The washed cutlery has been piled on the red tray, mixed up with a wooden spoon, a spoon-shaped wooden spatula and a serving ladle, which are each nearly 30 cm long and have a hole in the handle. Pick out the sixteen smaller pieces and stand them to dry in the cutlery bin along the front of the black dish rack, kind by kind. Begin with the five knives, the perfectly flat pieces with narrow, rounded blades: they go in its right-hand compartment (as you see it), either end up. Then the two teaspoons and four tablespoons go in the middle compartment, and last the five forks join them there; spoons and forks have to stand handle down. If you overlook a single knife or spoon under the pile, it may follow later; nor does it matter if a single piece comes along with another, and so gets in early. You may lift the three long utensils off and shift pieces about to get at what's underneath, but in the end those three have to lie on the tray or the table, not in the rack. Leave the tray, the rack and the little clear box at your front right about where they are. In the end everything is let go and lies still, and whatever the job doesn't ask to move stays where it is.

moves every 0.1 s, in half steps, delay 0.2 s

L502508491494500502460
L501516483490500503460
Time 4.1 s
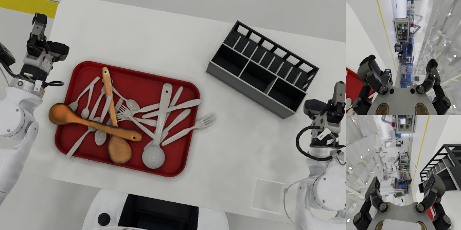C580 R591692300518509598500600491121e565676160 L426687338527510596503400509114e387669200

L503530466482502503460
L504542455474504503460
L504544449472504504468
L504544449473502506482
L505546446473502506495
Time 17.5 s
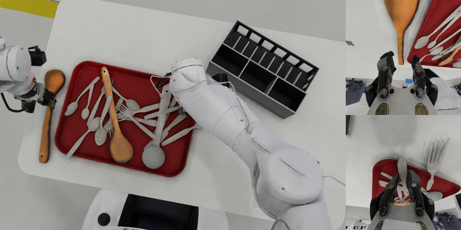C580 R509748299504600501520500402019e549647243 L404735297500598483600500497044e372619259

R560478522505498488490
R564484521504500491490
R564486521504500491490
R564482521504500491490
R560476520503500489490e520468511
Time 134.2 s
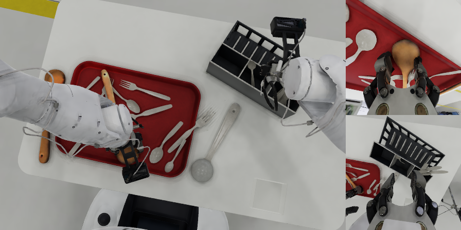C580 R562704314496592540600506495044e598619224 L463751266506599484405501470056e420619279

L497482497
L499458498
L500438500
L502440501
L502452501
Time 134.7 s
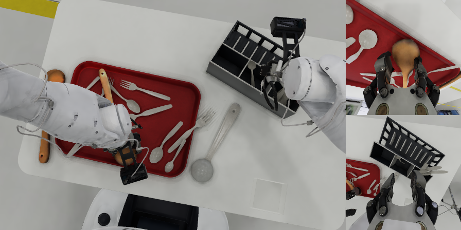C580 R562704314496592540600506495044e598619224 L463744266505599484405499470056e418615280

L502476499e481488499
L502492501e487500499
hold
hold
hold
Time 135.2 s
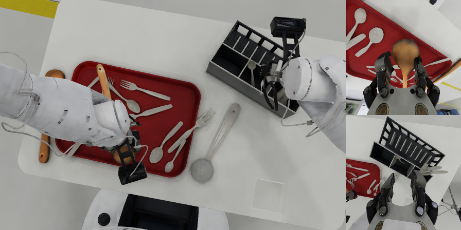C580 R562704314496592540600506495044e598619224 L463738266505599484405500470056e415610280

L512500492499494498490
L523500487499490498490
L543502477498480499490
L558504469498474499490
L567504466499474498490
L567504466499472498490
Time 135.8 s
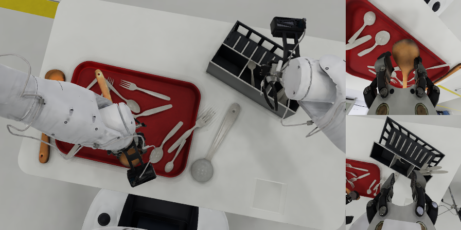C580 R562704314496592540600506495044e598619224 L470738263508598484410500457056e417613280

L570504467498472499490
L567504466498472499490
L570504467499472498490
L567504466499472498490e526544490
L567504466499472498490e527546486
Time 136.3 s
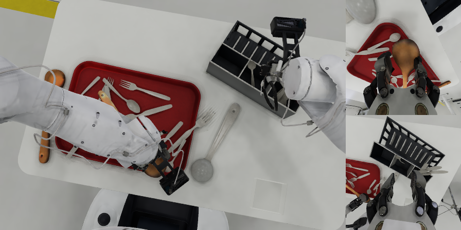C580 R562704314496592540600506495044e598619224 L487739255512598487424500435056e425621279

L569506464498472499490
L569504464498472499490
L567504466498470499490
L567504464498470499490
L567504464499472498490
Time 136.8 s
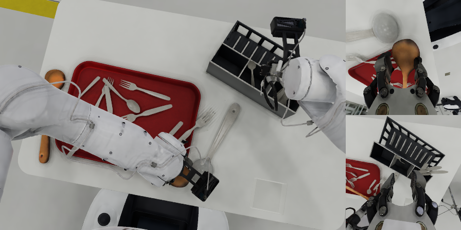C580 R562704314496592540600506495044e598619224 L503740248516598490444501417056e433631275

L567504464499472498490
L567504464498472499490
L567504464498472499490
L567504466498470499490
L567504464498470499490e542542457
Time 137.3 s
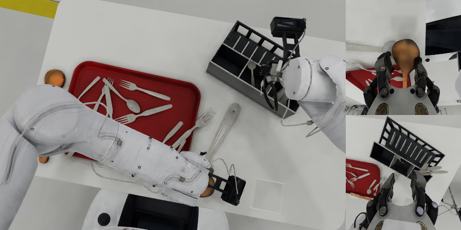C580 R562704314496592540600506495044e598619224 L520741240519598494467501406056e444640268

L567504464498472499490e541542453
L553516468498476499490
L541526478500482500490
L519534488500490500490
L509534493
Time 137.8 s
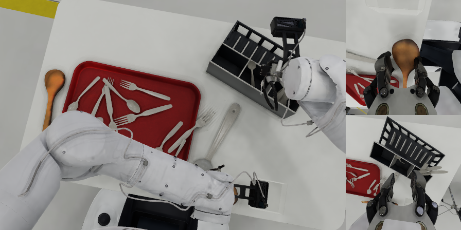C580 R562704314496592540600506495044e598619224 L534744233521598498489501401056e453648259

L498528499
L499516498e496518485
L501506498500500500523e495514489
L499504496498498501523
L498502501500500500520
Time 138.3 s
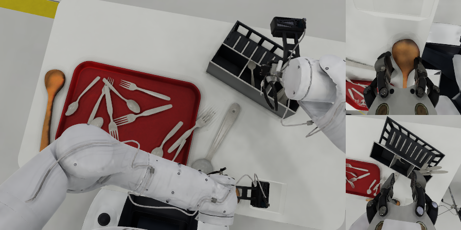C580 R562704314496592540600506495044e598619224 L535749232522598498490501400058e454652255

L498502501500500500505
hold
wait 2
L500490500
L500478500
L501450502
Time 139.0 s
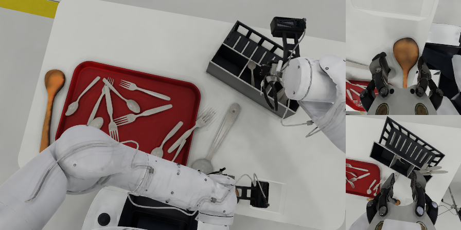C580 R562704314496592540600506495044e598619224 L535749232521598498490500400078e454652255

L501430502
L505432503
L505446503e491490513
L502472501e493500504
L501490498
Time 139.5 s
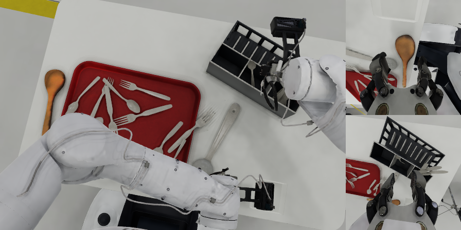C580 R562704314496592540600506495044e598619224 L535736232521598499490501400078e452648259

hold
hold
hold
hold
L489496505501496502467
L480494510500494500467
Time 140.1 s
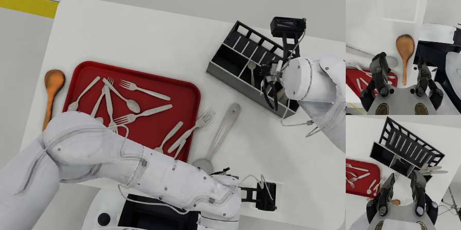C580 R562704314496592540600506495044e598619224 L535734232521598498491500400073e449648261

L462488521500490500478
L448484529500486500495
L440482532500484500500
L438482530498484501500
L438482530498484501500
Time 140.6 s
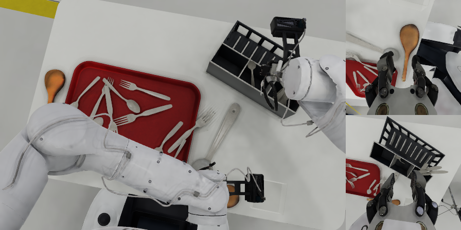C580 R562704314496592540600506495044e598619224 L525732237521598501501500400046e441647265

L438482530500482500500
R492504494500494500500 L439482528500482500500
R486506487499486498500 L439482528500484500500
R471514473498474494500 L438482530500484500500
R462520463500466492500 L439482532500482500500
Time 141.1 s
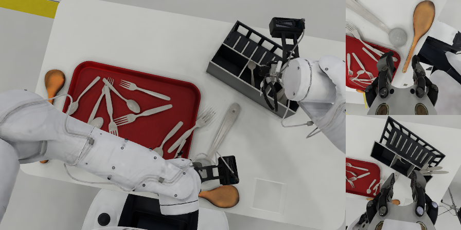C580 R560705313495592540600506500044e598618224 L509728245520598503517500401046e425645269

R454524457498462492500 L440482532500482500500
R454524457498462492500 L440482530500484500500
R454522457498462492500 L440482530500484500500e427490492
R452524456498462492500 L438482530499482498500e426490488
R454524457497462490500 L437482528498482499500
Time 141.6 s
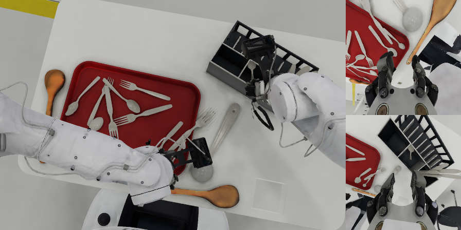C580 R548710303488592536594498535044e598618224 L491723254519598507533500406046e406640270

R454522457497462490500 L437482528498482501500
R452522457498460492500 L440482532500482500500
R454522455498460492500e494508508 L440482530500482500500
R454524455500462492500e492510509 L438482530500482500500
R451524454498462492500 L440482532500482500500
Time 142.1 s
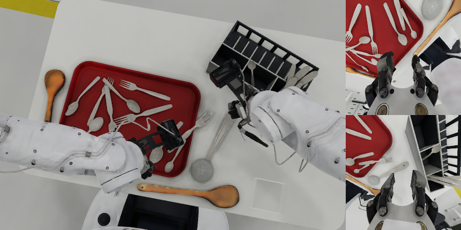C580 R538715294485594531578492562044e597617226 L477720260518598508546499411046e391636266

R449524454498460492500 L440482532500482500500
R454524457498462492500 L440482532500484500500
R454524457498462492500 L439482532500484500500
R454524457498460492500 L439480532502482499500e445476460
R452522456498460492500 L439480532502482499500e448476457
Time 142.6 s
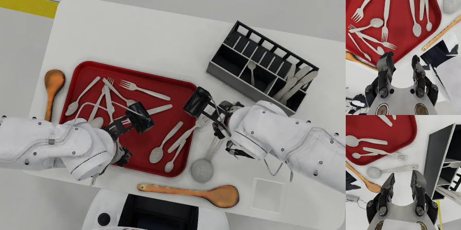C580 R526722282482596523548488587044e592618231 L460715268516598511561499420046e375629258

R452522456497462490500 L437484528500482500500
R452522456497460490500 L438484530500482500500
R454524455498460492500e471516523 L438484530500482500500
R456526454498462492500e469518521 L438484530500482500500
R453524453498462492500 L438482530500482500500
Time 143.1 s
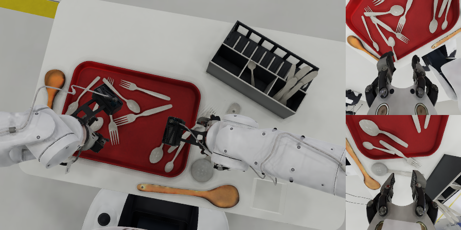C580 R516726273483597517518486597044e585619237 L446711275514598514571499430046e365622249

R453524453498460492500 L439482532500482500500
R455524453497460490500 L438482537500482500500
R459522458497462490500 L438482537500482500500
R466518468498464492500 L441484534502484499500
R482512482498478494500 L462490521502490501500
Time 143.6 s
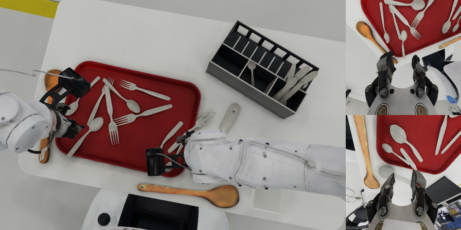C580 R504731262485598510483488598044e576621243 L430707282512598514581498442046e358615240

R485510485498476494500 L475492515501492502500
R485512484500466492500 L479492514500492500500
R480512483500462492500e468504513 L482494511
R483510484500462492500e468506511 L493498506
R483510484498462492500
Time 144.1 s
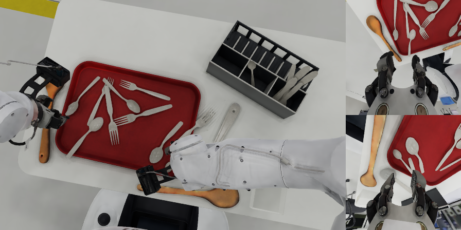C580 R500734257490599505455491589044e567622247 L423705286510598516585499448046e356612236

R483508486498462492500
R493506496501478496500
R495504497501480496500
R494506493498470492500
R493504496498478494500
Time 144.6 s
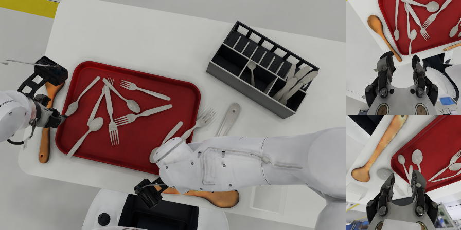C580 R496736254495600501430495571044e560622250 L423705286510598516585499448046e356612236

R495504497500478494500
R496504493500468492500
R494504495499478496500
R496502499499488498500
R500504500501486496500
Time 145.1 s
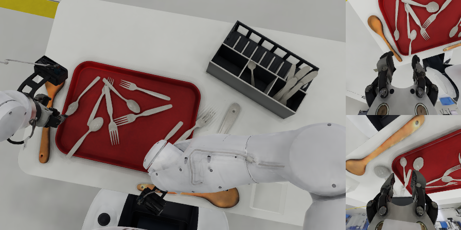C580 R495737252499600500417499556044e555621251 L423705286511598516585499448046e356612236

R498502499501490498500
hold
hold
hold
hold
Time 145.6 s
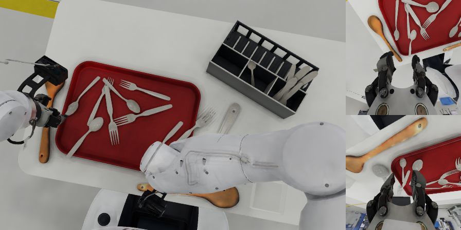C580 R494737252500600500414500551044e552621251 L423705286511598516585499448046e356612236

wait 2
R500506500505500496488
R500512500510500493488
R501528496516500489491
R500540494521500486500
R500548492512500490500
R497552490503498497500
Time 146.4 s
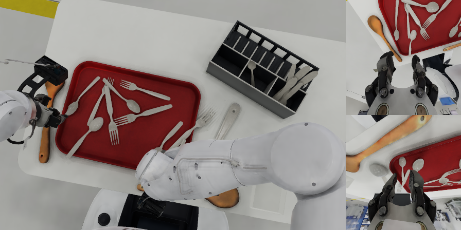C580 R495741253508599513414500552032e548624251 L423705286511598516585499448046e356612236

R502540499
R501528496
R499516498e504524493
R499510498e509520493
R499506498500502500468
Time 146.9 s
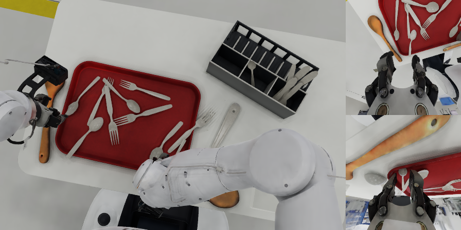C580 R495750253509598515413500550032e544631250 L423705286511598516585499448046e356612236

R500502500500502500468
R500500500500502500479
R498500501500502500479
R498500501500500500479
R500492500
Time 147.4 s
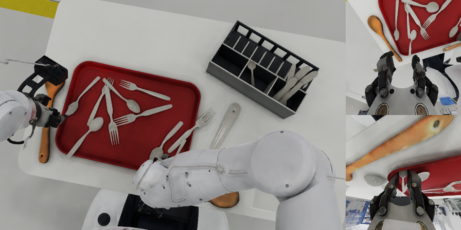C580 R495750252509598515414500551021e545632250 L423705286511598516585499448046e356612236

R500482500
R500456500
R500438500
R499440502
R499452502
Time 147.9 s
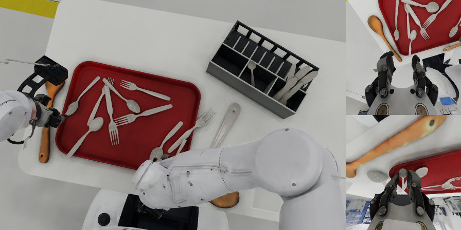C580 R495743252509598515414501551021e546629251 L423705286511598516585499448046e356612236

R501474502
R501490502
hold
hold
hold
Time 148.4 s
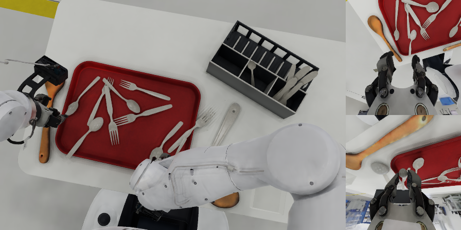C580 R495737252509598515414500551021e551623251 L423706286511598516585499447046e357613238

R506496505501506504490 L509506502501508502500
R511492509503510510490 L516512506499514502500
R521486521507518517490 L529524508497524505500
R529482527510524520490 L539532514500532508500
R534480530510528522490 L548536513498536509500
R533480528509528524490 L548536513498536509500
R534480530510528526490 L546536516499536511500
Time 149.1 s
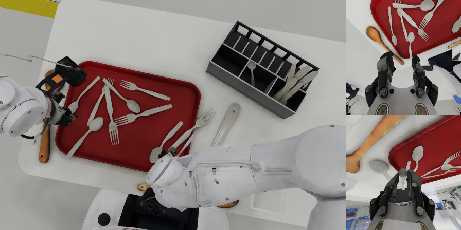C580 R500734258498598521425484564021e561622249 L431711289509599513571503429046e362618245

R535480529511528524490 L548536513499536511500
R537482527510528522490 L548536515498536509500
R535482527509528524490 L546536516498536509500
R535482529509528524490 L547538518499536511500
R537480529509528524490 L546538516499536511500
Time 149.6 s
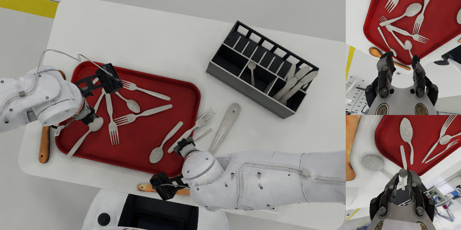C580 R507728266482593533450463578021e579620241 L443720293505599509544506410046e374626258

R537480527509528524490 L546536516498536509500
R537482527511528524490 L544536516500536508500
R535482527511528524490 L538530516501536510500
R534484524509528524490 L532526511499536511500
R535484527509528524490e541518447 L524520512499536511500
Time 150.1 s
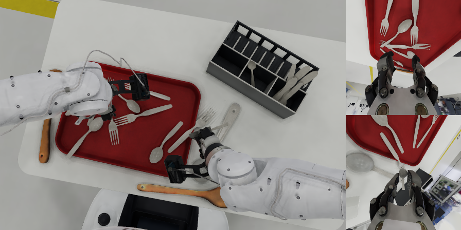C580 R517722275472582549484445582021e593621228 L456729297499600508507508401046e389632267

R533482528509526524490e537518448 L520518511501536510500
R535482527509528524490 L517516510501536510500
R535482529511528524490 L519516507498538509500
R535484529511528524490 L515514508498538509500
R537484529509528524490 L510512507501536510500e526510505
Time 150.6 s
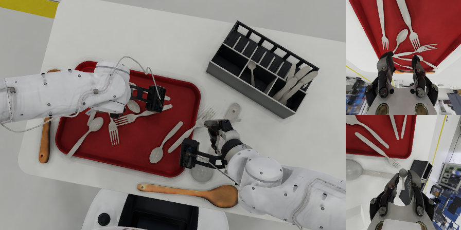C580 R525717283469570564517438576021e601624217 L462734299494600508473506404046e400633271

R538484531509530524490 L510510505501536510500e526510503
R538482531511530524490 L513512501498536509500
R535484529511528524490 L511510503498534509500
R535484529509528524490 L508508506501534510500
R537484529509528524490 L506506507500526508500
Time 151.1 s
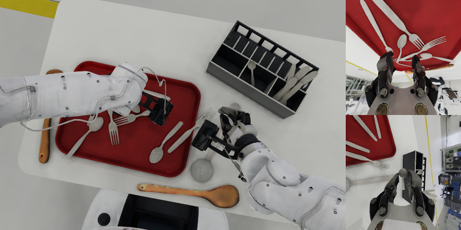C580 R534712291473557578549439562021e605628210 L465736300489599510443502418046e406634273

R535482529511528524490 L505506503499518504500
R537484529511528524490 L501502504501510502500e513480511
R535484529511528524490 Le512476511
R537484529511528524490 L497498505
R535484529511528524490e496532478
